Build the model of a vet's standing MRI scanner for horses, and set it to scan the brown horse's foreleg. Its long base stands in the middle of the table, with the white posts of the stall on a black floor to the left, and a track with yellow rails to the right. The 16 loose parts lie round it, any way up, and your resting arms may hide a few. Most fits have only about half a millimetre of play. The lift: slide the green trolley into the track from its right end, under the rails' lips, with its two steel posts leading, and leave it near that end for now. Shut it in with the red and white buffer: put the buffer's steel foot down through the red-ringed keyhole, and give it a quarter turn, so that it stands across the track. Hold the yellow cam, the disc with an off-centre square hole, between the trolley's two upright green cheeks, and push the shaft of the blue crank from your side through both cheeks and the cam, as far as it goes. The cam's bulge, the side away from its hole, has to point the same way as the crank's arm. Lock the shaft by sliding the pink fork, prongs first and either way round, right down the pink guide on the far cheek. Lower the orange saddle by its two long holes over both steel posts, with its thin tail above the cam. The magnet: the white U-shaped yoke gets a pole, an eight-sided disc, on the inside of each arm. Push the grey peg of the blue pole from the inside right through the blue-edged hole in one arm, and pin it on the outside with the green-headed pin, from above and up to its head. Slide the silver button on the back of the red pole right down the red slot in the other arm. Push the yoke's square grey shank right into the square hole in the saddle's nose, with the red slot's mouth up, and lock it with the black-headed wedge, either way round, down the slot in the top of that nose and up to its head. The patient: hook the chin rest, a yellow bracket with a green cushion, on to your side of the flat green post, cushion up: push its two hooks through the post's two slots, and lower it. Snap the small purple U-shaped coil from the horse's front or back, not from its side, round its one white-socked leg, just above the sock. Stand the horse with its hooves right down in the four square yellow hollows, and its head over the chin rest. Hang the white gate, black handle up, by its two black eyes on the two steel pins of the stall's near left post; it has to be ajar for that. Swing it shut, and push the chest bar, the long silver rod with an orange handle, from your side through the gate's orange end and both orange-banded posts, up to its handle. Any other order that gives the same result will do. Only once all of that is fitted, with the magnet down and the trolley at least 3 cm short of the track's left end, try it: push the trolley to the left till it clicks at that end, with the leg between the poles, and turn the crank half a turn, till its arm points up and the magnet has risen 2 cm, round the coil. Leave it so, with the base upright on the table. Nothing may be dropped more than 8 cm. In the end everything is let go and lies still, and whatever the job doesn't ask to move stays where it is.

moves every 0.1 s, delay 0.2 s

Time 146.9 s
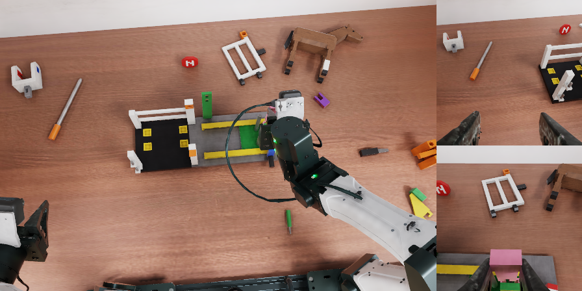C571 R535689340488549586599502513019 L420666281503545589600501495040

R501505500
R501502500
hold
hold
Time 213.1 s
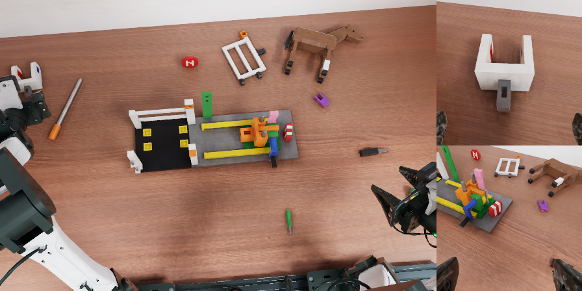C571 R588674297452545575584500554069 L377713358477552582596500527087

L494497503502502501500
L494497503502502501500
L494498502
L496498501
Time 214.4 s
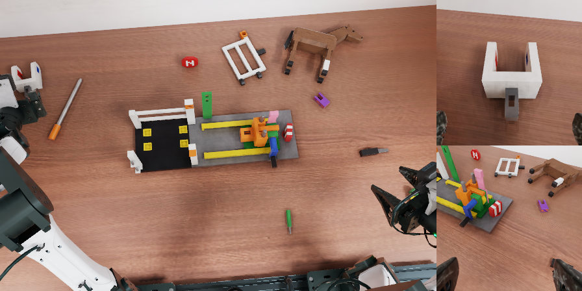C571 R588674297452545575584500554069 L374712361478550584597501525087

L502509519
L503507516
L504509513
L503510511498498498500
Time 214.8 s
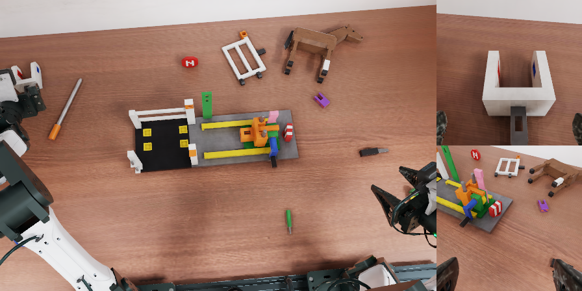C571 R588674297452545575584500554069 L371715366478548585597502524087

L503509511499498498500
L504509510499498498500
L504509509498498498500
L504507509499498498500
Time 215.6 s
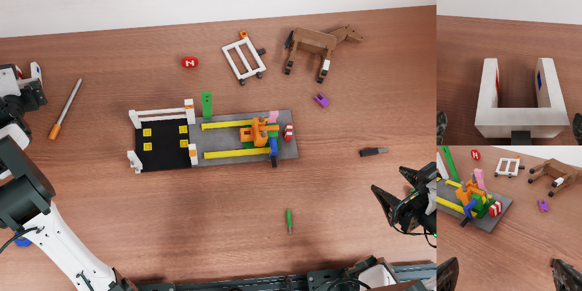C571 R588674297452545575584500554069 L370718372477548585597503524087

L506504503499498498500
L506504502499498498488
L506504502499498498488
L506504502499498498494
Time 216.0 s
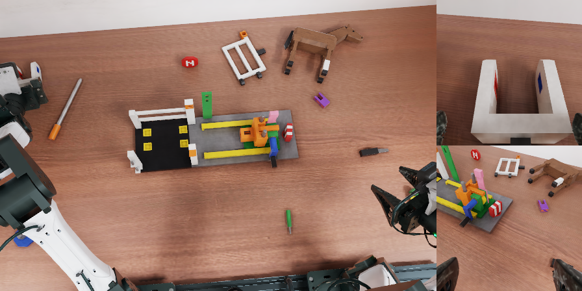C571 R588674297452545575584500554069 L370719373477549584597503524085

L505504502
L503504500
L501503499
L500503498499500499492
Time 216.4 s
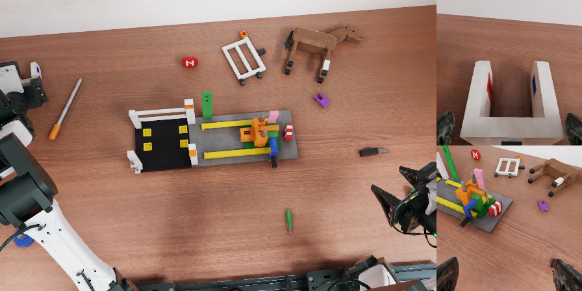C571 R588674297452545575584500554069 L371719374477549584597502525077

L501503498499500499492
L501503499
L500503498
L500503498
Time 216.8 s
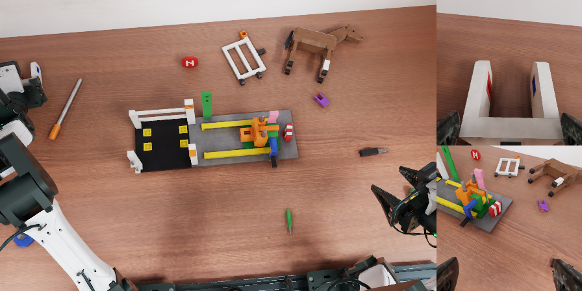C571 R588674297452545575584500554069 L371719374477549584597501526069

L501502499
L500502499499500500479
L500501499499500500479
L500501499500500500488
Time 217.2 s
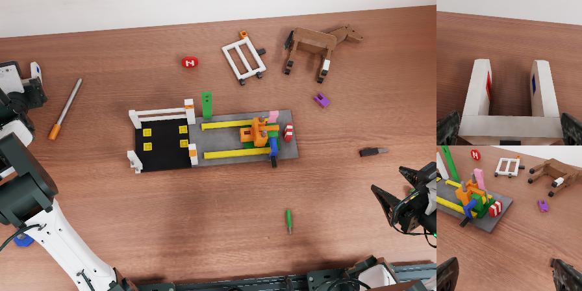C571 R588674297452545575584500554069 L371720374477550584597501526065

L500501500500500500488
L500501499500500500488
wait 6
L500488499
L500475500
R498494508498497504519 L512466503502498498490
R496488517496495509519 L523456507504497496490
R497484521495494511509 L528455509505496496490
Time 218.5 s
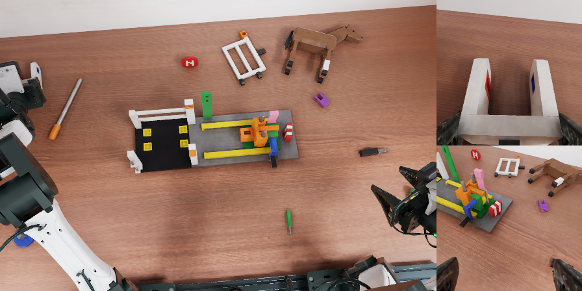C571 R588674297451545575584501554074 L372719373477551583597500526062

R499480524495495511500 L534448512508496495490
R498479526495496512500 L534443511510495494490
R496478528495496512500 L533438510511493494490
R498482521497498510500 L521442510511494497490
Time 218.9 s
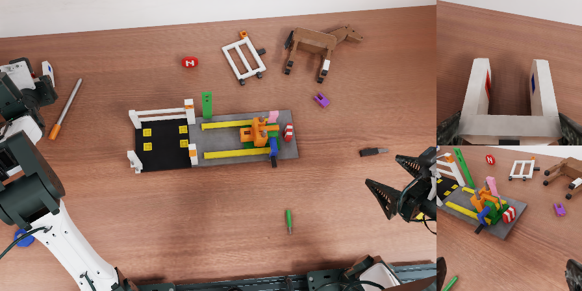C571 R585672302441545567579514560087 L382718374479555581595494529062

R496483521496498510500 L522442508512494496490
R493482525495496510500 L525444505511493495490
R490480529495495511500 L532443503511492493490
R494484522497497509500 L524445506511494496490
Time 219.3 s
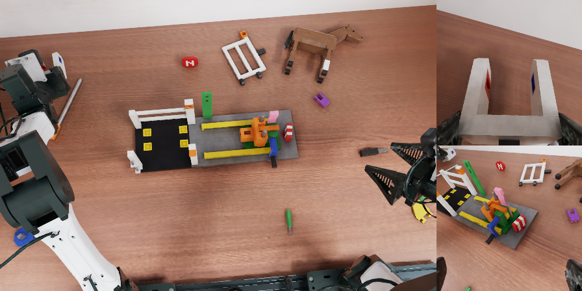C571 R583669307434544561574527562087 L392711375479553582593486533062

R491485522495497509500 L524444504512494495490
R488484525495495510500 L526446500513493494490
R485482530494494511500 L532445498513492492490
R490485523496497508500 L525448501512494495490
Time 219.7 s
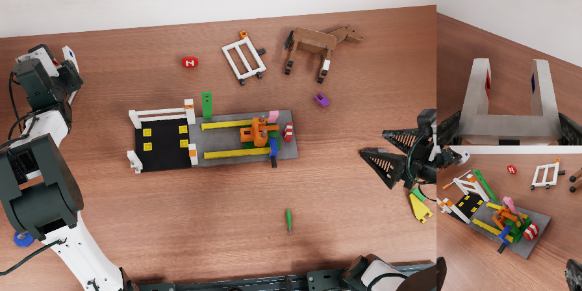C571 R580667313427542554568538563087 L402705375478552583590478538062

R487486522495497508500 L525447499513494494490
R483485524494496509500 L525448495513493493490
R479485528492494510500 L531447492513492491490
R485487522495496508500 L524450496512494493490
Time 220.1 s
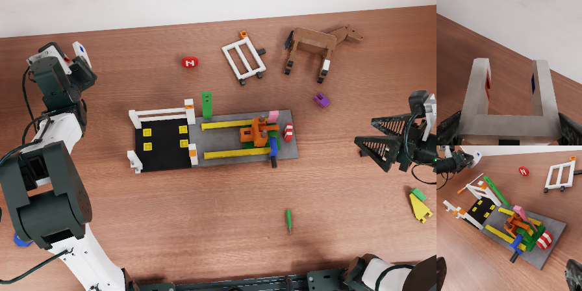C571 R575665319421540546561548563087 L412700374477549584586470541062

R483488521494496508500 L524450494513494492490
R479487522494495508500 L525452490514493491490
R473487526492493509500 L531451486514492489490
R481489520494496508500 L524454491513494492490
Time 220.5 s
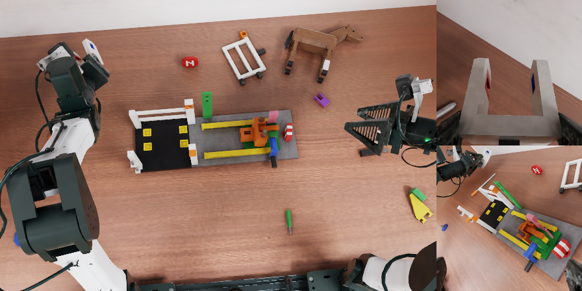C571 R569663325416539538554558561087 L421694372477547585581461544062

R479490520494496507500 L522454489514494491490
R474489520493495507500 L523455484514493489490
R467488523491493508500 L530455480514492487490
R477490518493495507500 L522456488513494490490
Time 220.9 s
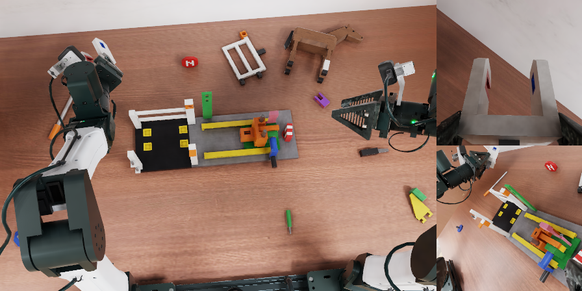C571 R561663330412537529547567558087 L431689368477543587575451545062

R475491517492495507500 L520457485514494489490
R469491518491494507500 L520460480514493487490
R463492518490493507500 L525461476514493486490
R460493517489493507500 L526459476516493484490
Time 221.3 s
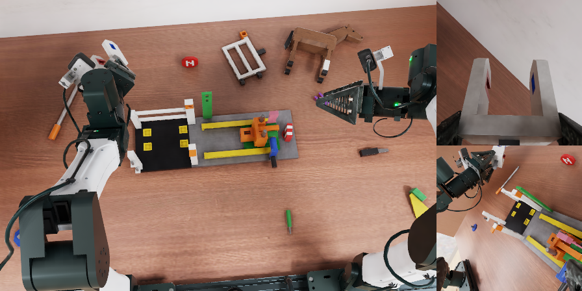C571 R553662334408535519540575553087 L440684363477540589567440544062

R458493515488493507500 L523460473516492483490
R459493513488492507500 L520464473515492484490
R458494511487492506500 L518466473515493483490
R456495509487492506500 L516468473514493483490
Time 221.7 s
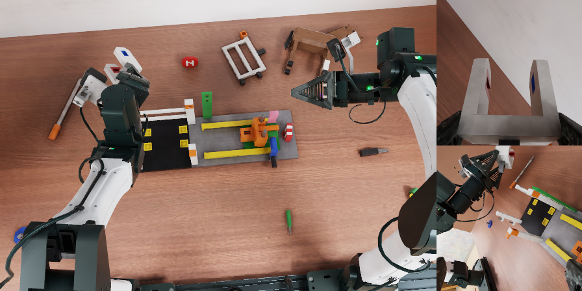C571 R540662337406533507532583546087 L450679355478535591555428541062

R455496507486492505500 L514470473514493483490
R454496505487492505500 L513471473514494482490
R454497504487492504500 L512473472514494482490
R455497502487492504500 L511474472514494482490
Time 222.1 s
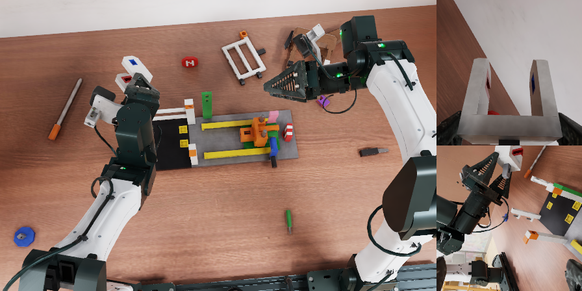C571 R526663338405530494526590535087 L457676347478530593542417537062

R454498500487492503500 L510475472514494481490
R454499498487492503500 L507477472513494481490
R454499496488492502500 L506479472513495481490
R455500494488492502500 L505480473513495481490
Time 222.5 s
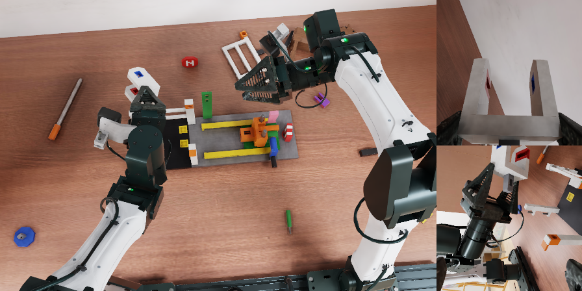C571 R512664337406528481523594524087 L463674338479525595527409530062

R455501492488492502500 L505482473512495481490
R456501491488492501500 L504483474512495481490
R457501489487492501500 L502484475512495481490
R461501489489493501500 L500486477511496482490
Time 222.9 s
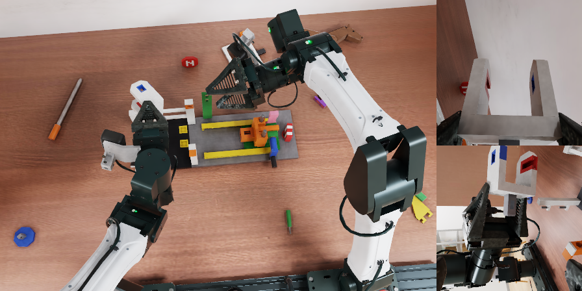C571 R498666334408525470522597514087 L466673329480521596512403523062

R467500490491494501500 L499487480510496484490
R472499492492495501500 L499486484509497485490
R478498496495496501500 L498486488508497488490
R481498496496496502500 L498487488508497488490
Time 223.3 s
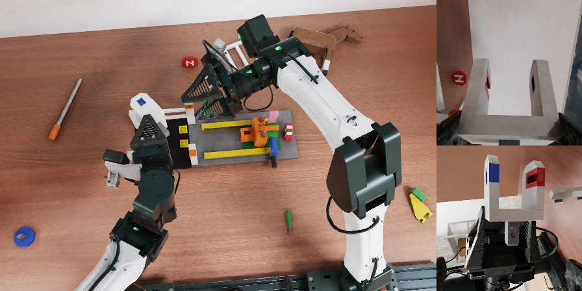C571 R487668329411523461524597504087 L468673322480517597497401517062

R483499496497496502500 L499489488507498489490
R484499496497496502500 L499489488507498489490
R485499496498496502500 L499488489507498490490
R486499496498496502500 L499489490507499490490
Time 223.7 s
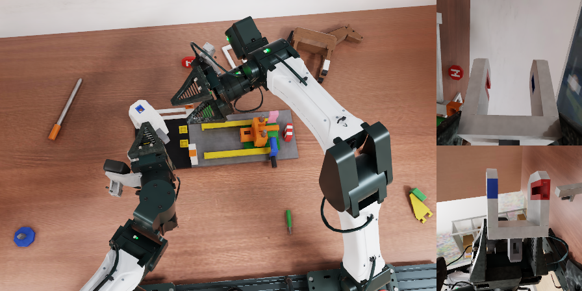C571 R483669327412522457525597500087 L468673319480515597488402513062

R486499496498497502500 L499489490507499490490
R485499496498497502500 L499489490507499491490
R488499496498497502500 L499488493506499492490
R491499497498497502500 L499487495506498494490
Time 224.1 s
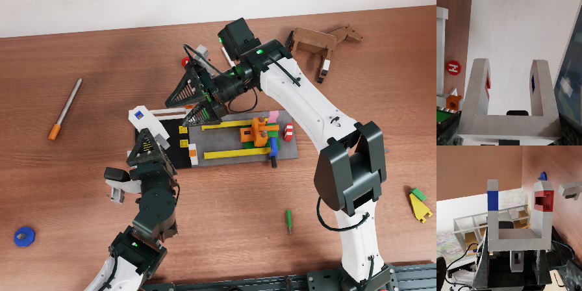C571 R481669326413522455525597498087 L468674316481514597481402510062

R492499500500498503500 L499487497505499496490
R493498501501498503500 L499488498504499497490
R493498500501498503500 L499489498504499497490
R493499499500498503500 L499489498504499497490
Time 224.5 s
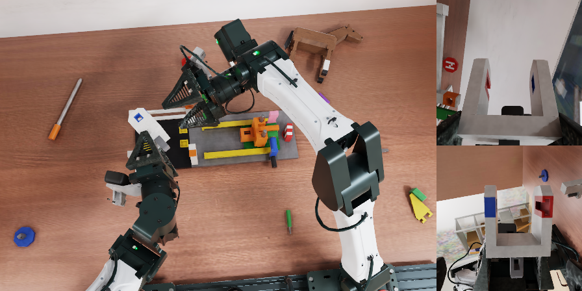C571 R480669325414521454526596496087 L468673315480512597478403508062

R494499499500498502500 L499491498503500497490
R496499500 L500493499
R498499500 L500496500
hold
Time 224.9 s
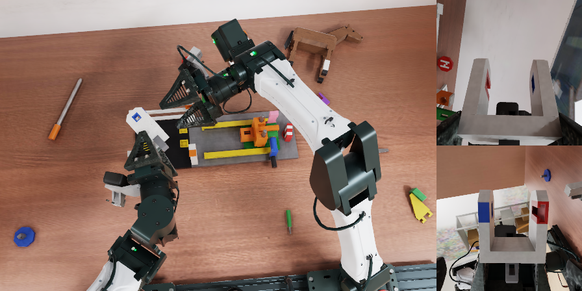C571 R478669325414520453524597496087 L468671314480510597476403505062

hold
hold
R493502497
R485505494
R483509489498501498500
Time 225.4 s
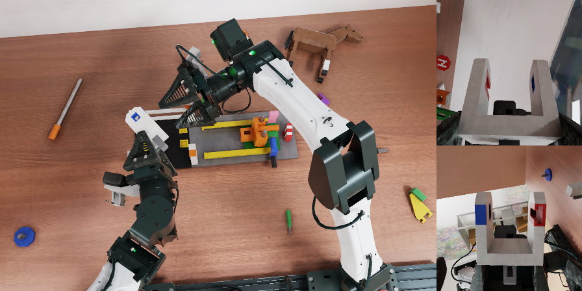C571 R477669325414519453523597497087 L468671314480510597475403505062

R487508485494501495500 L501498501
R495500489494502494500 L501498501
R497492493497503496500 L501498501
R497492495499503497500 L501498501
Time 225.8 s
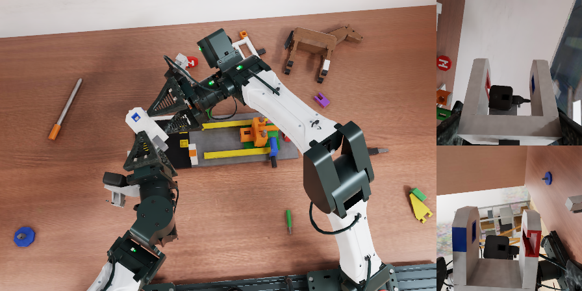C571 R471674323415518451521598499087 L468671314480510597476403505062

R497492493499503497500 L501498501
R497492492499503497500 L501498501
R497492493500503497500 L500498501
R499492494499503497500 L500498501
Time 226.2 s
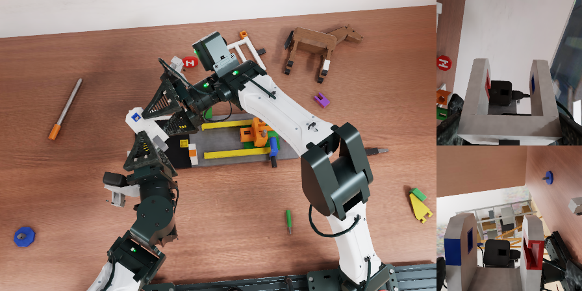C571 R469674322415518451522598498087 L468671314480510597476403505062

R498492494500503498500 L501498500
R498492494500503498500 L501498500
R500491495500503497500
R502490496500503497500
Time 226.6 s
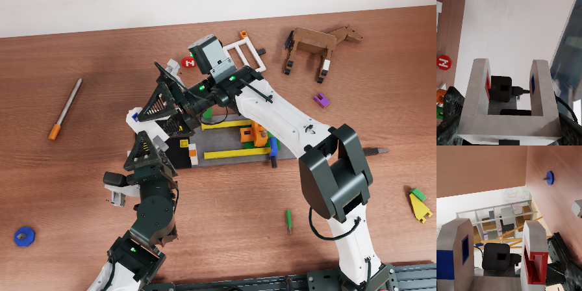C571 R466675321415518451522598497087 L468671314480510598476403505062

R504490498501503498489
R504489498501503498489
R504489498501503498494
R504491498501502498500
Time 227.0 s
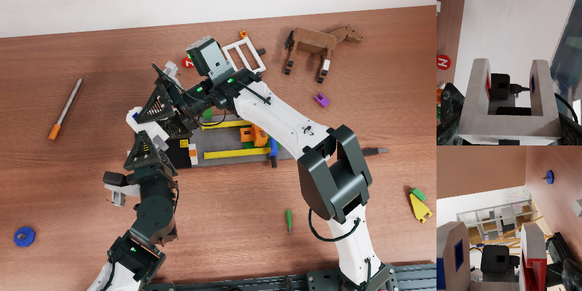C571 R466675320415518451523597496080 L468671315480510598476403505062

R503492498
R502495500
R501499500501501500491
R501501500501501500491
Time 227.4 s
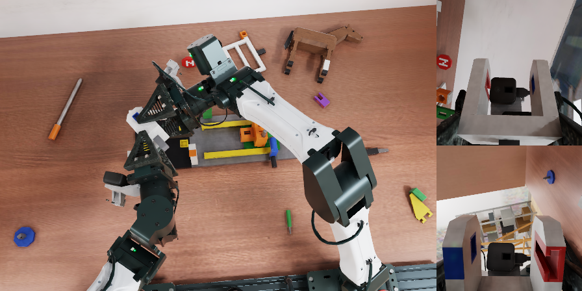C571 R466672319414520452524597496077 L468671315481510598476403505062

hold
hold
hold
hold
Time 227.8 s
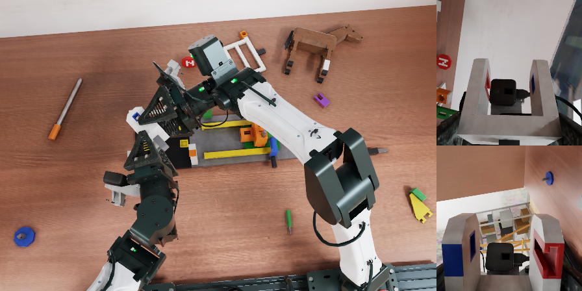C571 R467673319414520453525597497069 L468671315481510598476403505062

R500499500500500500480
R500499500500500500480
R500500500500500500487
R500500500500500500487
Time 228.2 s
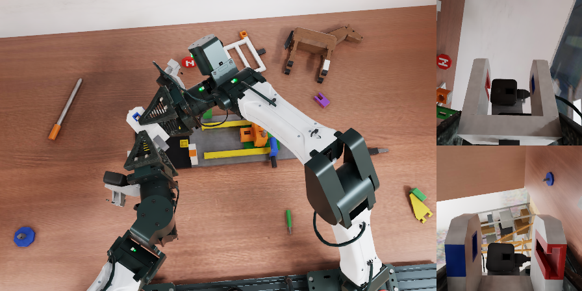C571 R467672319414520453524597497062 L468671315481510598476403505062

R500500500499500500487
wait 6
L499500500500499500516
L500500500500499500516
L500500500500500501511
L500505500
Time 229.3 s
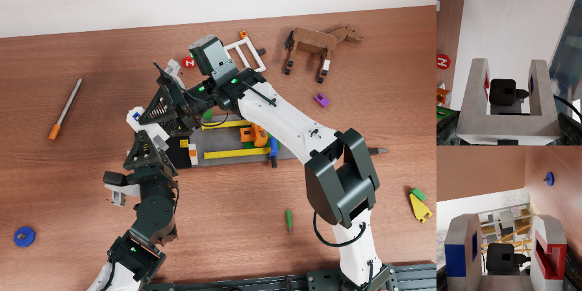C571 R467672319414520453525597497062 L468670315480509598475403504070

L500505500
L501505499
L501506499
L501505500
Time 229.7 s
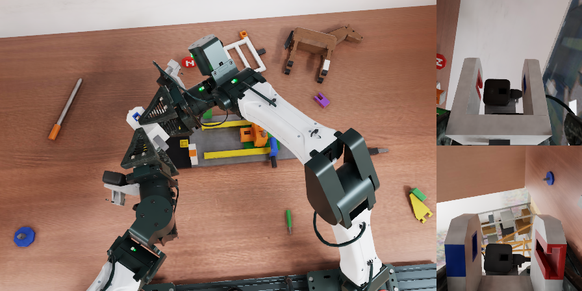C571 R467672319414520453525597496062 L468669315480508598475403503076

L500505500
L500505499
L500505499
L500505499
L500505499
L500505499
L500504499
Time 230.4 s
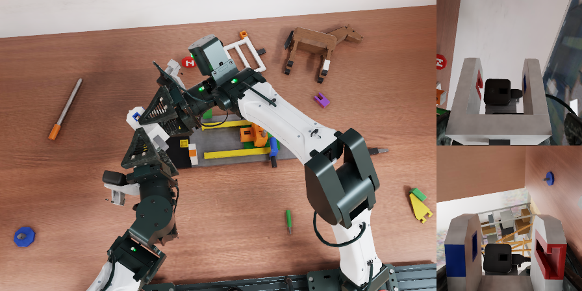C571 R467672319414520453525597496062 L468669315480508598475403503076

L500502500
hold
hold
hold
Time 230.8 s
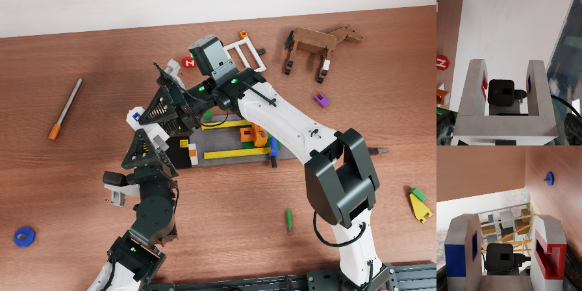C571 R467672319414520453525597497062 L468670315480509598476403504076

L502500488
L504499476
R512499509508502499490 L504494468502498498500
R525497518516505499490 L500491467503496496500
R520494519518505501490 L494493478502494496500
R526487524524506501490 L496497488501495502500
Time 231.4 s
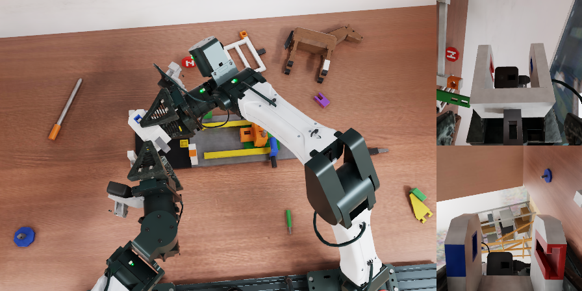C571 R468674319415522453527596496062 L472671307485511598479403508076

R532487519526505498490 L503502494500498509500
R538488517529503496490 L509506496498501517500
R543489519533502495490 L511507498498502521500
R529490516527501497490 L506504499498501516500
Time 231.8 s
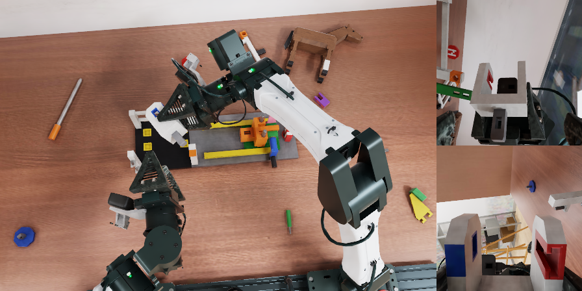C571 R478673323413531461529595509062 L474670303485510598483402507076

R529490514528498497490 L507505498498502518500
R534492509527497494490 L509504497499503519500
R538494507530494492490 L513506497499505522500
R540494509532492492490 L513507498498505524500
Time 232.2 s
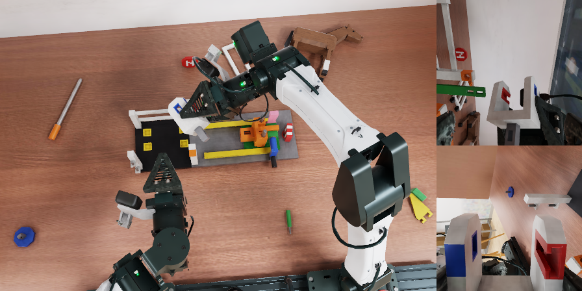C571 R489673326415542468534590528062 L477672303488510599500401510076

R535500507532489491490 L514507498498505524500
R531505506531487490490 L515506498499506524500
R525510505529486489490 L515506498499507524500
R522513504527484488490 L515507499499507525500
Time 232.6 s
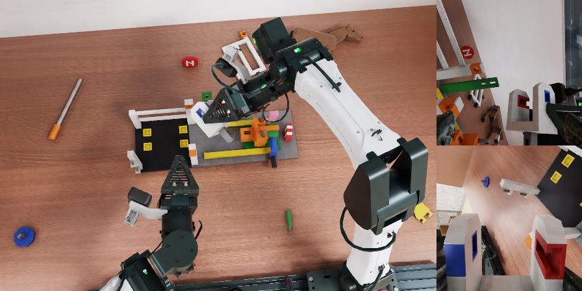C571 R500674327421556473538578551062 L483675302493510599524404512076

R518518504525483487490 L517507500499507525500
R515522505523483487490 L519508500499508525500
R510527508522482487490 L519507500499508524500
R506533509521482486490 L520506501500509523500
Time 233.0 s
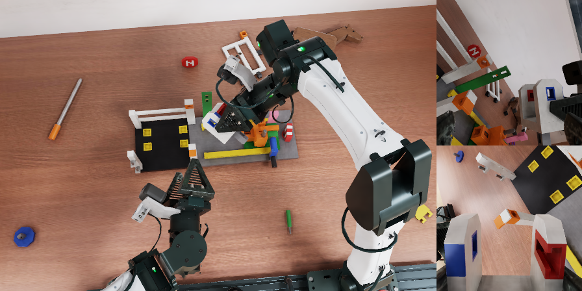C571 R506679327431569476534559573062 L488679302497513599549414512076

R499540509519481485490 L521505502501509523500
R495549509517482484490 L522505502501510523500
R493556509515482483490 L523505502500510523500
R493557509515483483490 L524504503501510522500
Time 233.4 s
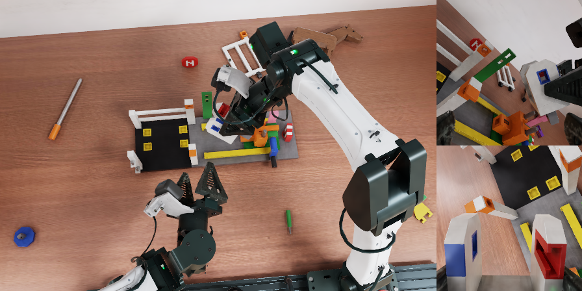C571 R506687329444581483522535591062 L494684303504516599572431508076

R498545505509488486490 L520498503502507514500
R499546503508488485490 L521496504502507514500
R497549505510487485490 L523497504502508515500
R494553504512485484490 L526500505502510517500
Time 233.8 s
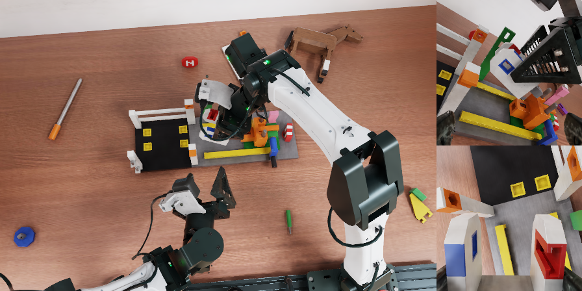C571 R502697331453587487511521597062 L498689303508520598585448504076

R495555501511485483490 L527502505502511518500
R499550500509487484490 L528503505503511519500
R501545501508489485490 L528504505503511519500
R510536502506493487490 L527504504503511518500
